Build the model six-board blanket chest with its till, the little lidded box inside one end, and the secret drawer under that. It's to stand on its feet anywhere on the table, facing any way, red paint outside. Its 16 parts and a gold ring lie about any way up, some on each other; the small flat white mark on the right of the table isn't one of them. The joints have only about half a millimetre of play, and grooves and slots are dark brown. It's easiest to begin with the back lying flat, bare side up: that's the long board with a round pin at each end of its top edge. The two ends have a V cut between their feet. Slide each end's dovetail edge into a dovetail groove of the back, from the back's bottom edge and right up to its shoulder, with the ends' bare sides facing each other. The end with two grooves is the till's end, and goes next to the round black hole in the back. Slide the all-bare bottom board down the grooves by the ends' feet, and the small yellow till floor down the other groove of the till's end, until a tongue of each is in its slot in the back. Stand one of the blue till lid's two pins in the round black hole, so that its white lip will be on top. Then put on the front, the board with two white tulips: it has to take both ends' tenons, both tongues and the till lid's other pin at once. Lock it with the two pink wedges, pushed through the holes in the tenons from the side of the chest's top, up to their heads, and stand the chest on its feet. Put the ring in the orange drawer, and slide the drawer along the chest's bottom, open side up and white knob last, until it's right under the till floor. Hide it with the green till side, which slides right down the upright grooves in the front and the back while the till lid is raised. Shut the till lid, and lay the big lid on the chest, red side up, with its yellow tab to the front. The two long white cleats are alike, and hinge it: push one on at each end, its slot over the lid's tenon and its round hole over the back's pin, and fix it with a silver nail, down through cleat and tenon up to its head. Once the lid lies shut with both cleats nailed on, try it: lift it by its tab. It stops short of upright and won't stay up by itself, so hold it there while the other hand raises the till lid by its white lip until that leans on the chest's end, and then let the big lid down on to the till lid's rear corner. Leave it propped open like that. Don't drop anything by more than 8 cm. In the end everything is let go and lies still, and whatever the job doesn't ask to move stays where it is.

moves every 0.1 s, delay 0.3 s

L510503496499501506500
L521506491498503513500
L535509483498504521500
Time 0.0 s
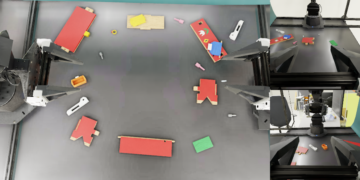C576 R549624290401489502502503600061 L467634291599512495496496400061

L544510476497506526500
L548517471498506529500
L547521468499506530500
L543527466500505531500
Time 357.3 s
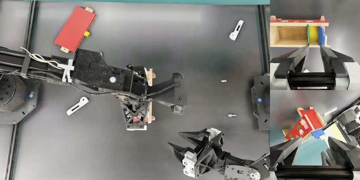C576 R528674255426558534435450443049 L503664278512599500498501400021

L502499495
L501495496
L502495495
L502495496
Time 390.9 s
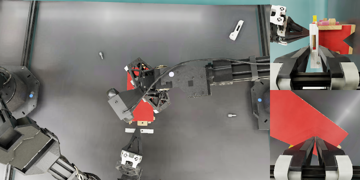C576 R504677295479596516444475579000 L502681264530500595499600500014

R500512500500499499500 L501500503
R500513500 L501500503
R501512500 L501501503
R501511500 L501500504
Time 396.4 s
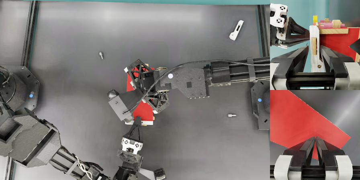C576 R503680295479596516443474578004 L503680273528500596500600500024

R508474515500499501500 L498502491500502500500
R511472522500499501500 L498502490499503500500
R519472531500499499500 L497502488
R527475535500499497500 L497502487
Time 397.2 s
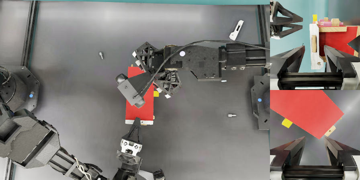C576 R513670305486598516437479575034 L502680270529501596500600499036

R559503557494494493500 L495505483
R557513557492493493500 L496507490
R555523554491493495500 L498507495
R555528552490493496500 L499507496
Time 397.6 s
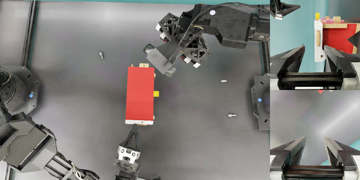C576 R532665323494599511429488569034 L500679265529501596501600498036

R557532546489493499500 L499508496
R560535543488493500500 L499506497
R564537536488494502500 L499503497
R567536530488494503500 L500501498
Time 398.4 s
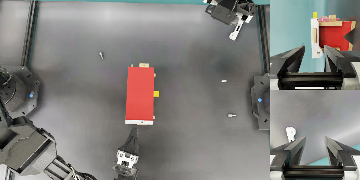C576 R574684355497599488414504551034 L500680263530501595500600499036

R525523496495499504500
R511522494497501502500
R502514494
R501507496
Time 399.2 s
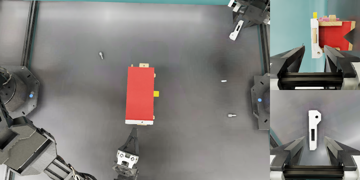C576 R594697359488597480412499547034 L500680263530501595500600499036

R501501498
hold
hold
hold
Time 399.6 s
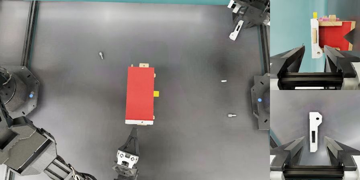C576 R594698358488597479412500547034 L500680263530501595500600499036

hold
R500503499
R500506498
R500506499
R500506499
R499507499
R499507499
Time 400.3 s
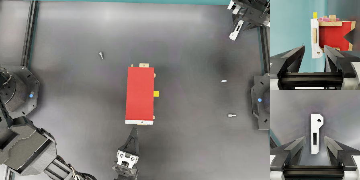C576 R594699357488597478412500547034 L500680263530501595500600499036

R498507499
R498507499
R498505499
R498503499
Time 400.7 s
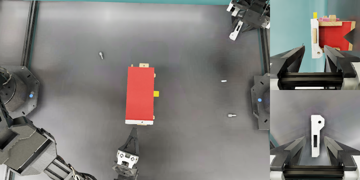C576 R594701357488597478412500547034 L500680263530501595500600499036

R498501500
hold
hold
R499500500500499500466
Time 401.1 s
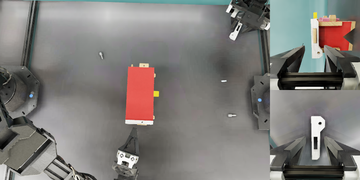C576 R594703357488597478412500548034 L500680263530501595500600499036

R499500499499499500466
R500500500499499500479
R499499501500500500487
R499500501500500500487
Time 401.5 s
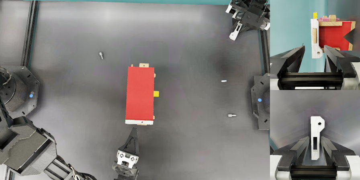C576 R594703356488597478412500547018 L500680263530501595500600499036

R500500500500500500487
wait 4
R495490499499502501490 L493490497498497508500
R490480498499504501490 L485480492495494515500
R478474495497508502490 L478468487489493523500
R468472493496511502490 L475458483484494527500
R454467485491516503490 L477465487477497534500
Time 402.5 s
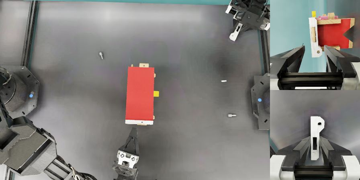C576 R593702355488596476412501547014 L498681263528503596492600500036

R444461479489519503490 L481474493473500538500
R434460473483521503490 L489483496469505539500
R429461470478523503490 L494488499466508538500
R426465468472524501490 L500490498464513534500
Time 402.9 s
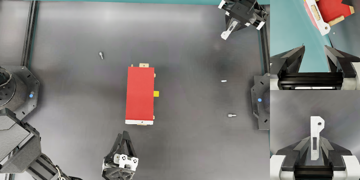C576 R581693351482593469421505561014 L490672259515528595452586482036

R426470467468524498490 L503491495462516531500
R424473467463523495490 L511493493460522526500
R422475467459522493490 L517494493459525521500
R423476467455519489490 L527500499462525513500
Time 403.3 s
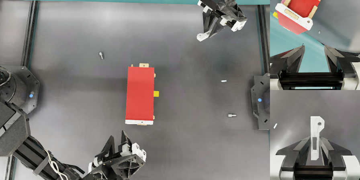C576 R556681340471581450442527577014 L488670258501565576415540467036

R424475468453516487490 L533505505465525507500
R430482476454510485490 L534508510472520501500
R435489485456505484490 L531511515478515498500
R451504500463500486490 L518511512486508497500
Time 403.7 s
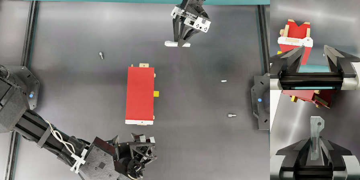C576 R529675328462552423471572563014 L494673258495591541401500487036

R464515510470496490490 L509510510492503497500
R477518509479496493490 L503502504495501498500
R485515503485496496490 L501496498496501498500
R491503492492498500490 L501494497497501499500
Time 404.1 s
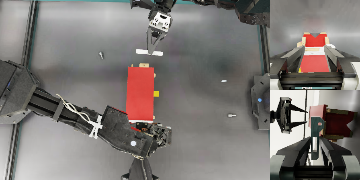C576 R509676322466515407495598518014 L503679263499598521400498503036

R495495484497499502490 L501493499
R497491489 L501493499
R498489496501501503490 L501493498
R498486502502501504490 L501493499
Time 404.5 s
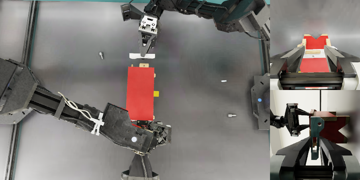C576 R505684322471501404502600500014 L504681264499598519400498504036

R498486503502501504490 L501494500
R498485503502501504490 L501497500
R498485503502501504490
R498486503502501504490
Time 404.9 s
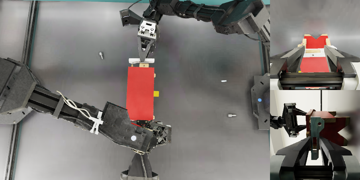C576 R504685319472500404504600499014 L504680264499598518400499505036

R499489503501501503490
R500495502
R501498502
hold
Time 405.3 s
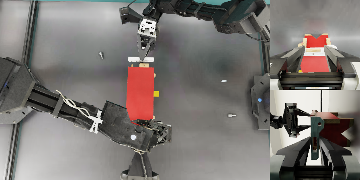C576 R504682319471500404501600500014 L504679264500599517400499505036

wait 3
R500500499 L501502502
R501500497 L501505503
R500500496 L500506505
R500500494 L499508507
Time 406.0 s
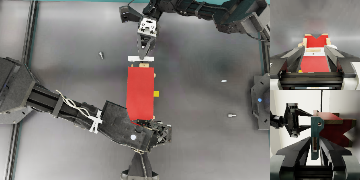C576 R504681319471500404500600500014 L504679264500599517400499505036

R500500493501501500490 L498510508
R500500494 L499508507
R499500495 L498506505
R499501496 L498504503
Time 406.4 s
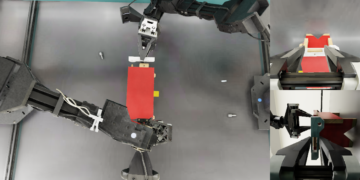C576 R504681319470500405500600500014 L505680264501599516400500505036

R499502496 L497504502
R500501496 L497504503
R500501496 L498504503
R499501496 L498503503
R499501497 L499503502
L499502500
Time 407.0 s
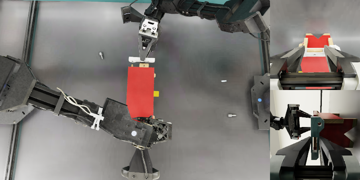C576 R504681318469501405500600501014 L505681265501599516400500505036

hold
hold
hold
R500500499
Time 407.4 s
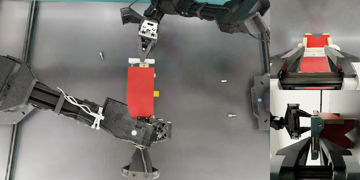C576 R504681317470501405500600501014 L504681266501599517400500505036

R500500499
R500500497
R500500496
R500500495
R500499493
R500499492
R501499492
R500499489
R500500488
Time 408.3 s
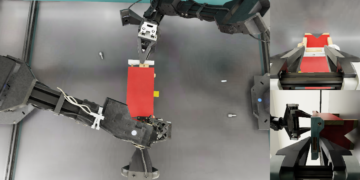C576 R504681316470501405500600501014 L504681266500599517400500505036

R500500489
R500500491
R500500490
R500500489
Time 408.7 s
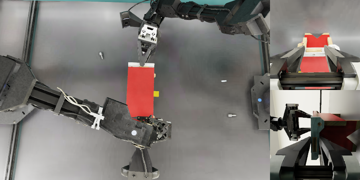C576 R504681313470501405500600501014 L504681266500599517400500505036

R499500490
R500500491
R500500491
R499500491
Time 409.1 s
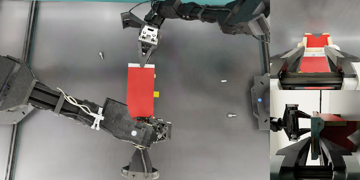C576 R504681313468502405500600502014 L504681266500599517400500505036

R499500491
R499500492
R499500492
R499500493 L500501503
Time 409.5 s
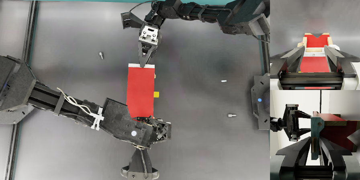C576 R504681313468501405500600502014 L504681266500599517400500505036

R499500495 L501501503
R500500496 L501501504
R500500496 L501501504
R499500497 L501501504
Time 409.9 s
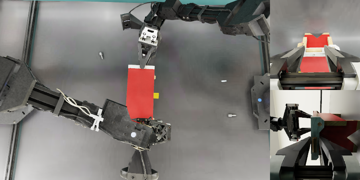C576 R504681312469501405500600501014 L504681265500599516400500505036

R499501497 L500500504
R500500496500498500514 L501496499
R500500496500498500505 L501492494
R500500496500498500521 L501482492500499499493
R501500505500500500515 L501471489500500498493
R501501507501501500510 L501464489499500498495
R501501507 L500459487
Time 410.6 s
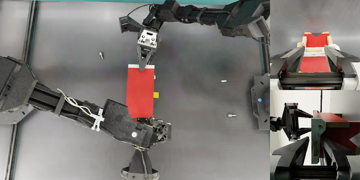C576 R504681309471501404500600501024 L504681265500599517400499505035

R500501509500503500500 L499461485498501498500
R500500511500504500500 L499463484498502497500
R501500513500504500500 L499473485498502497500
R503500515 L498481485498503497500
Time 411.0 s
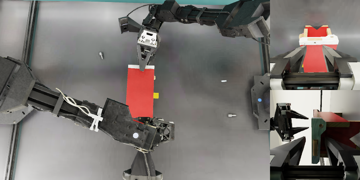C576 R504681309472501404500600501035 L505673265498598519400498503029

R504499517 L498485485497503497500
R504499520 L498486486497503497500
R506500523 L496486498496492496500
R507502526 L494486509495482495500
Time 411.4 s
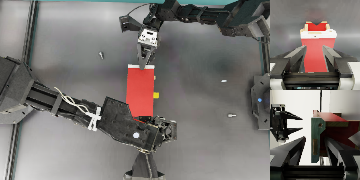C576 R504681310470501404500600502035 L505668265498598519400497502029

R506505520 L489489531494466496500
R504506514 L486494550493454497500
R502507508 L482495557493447497500
R502507506 L478496555494446497500
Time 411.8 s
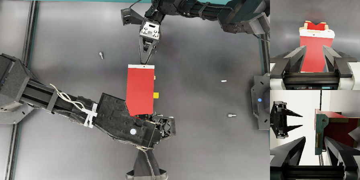C576 R505679316470502405498600502035 L504666267498599516401500487029

R502507505 L475497548494447498500
R502507505 L472497545494447498500
R502505505 L470499541494447499500
R501503504 L469500539494447499500
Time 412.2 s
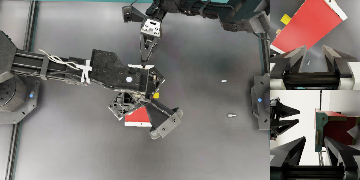C576 R506679317470502405498600502036 L498666287493599507431500428029

R501501503 L467501535494447500500
L465502533494446501500
L466504530494446501500
L467507527494447501500
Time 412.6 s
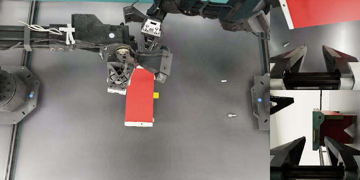C576 R506681318469501405500600501036 L487666304492600497493496400029

L472515525494447502500
L477522525494447503500
L482530526493447504500
L485535526493446504500
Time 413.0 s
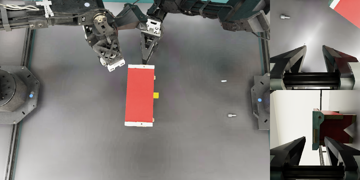C576 R506681318469501405500600501036 L476668316496599487559492420029

L489542527493448505500
L492551528492450506500
L493551523492457506500
L492547520494463505500
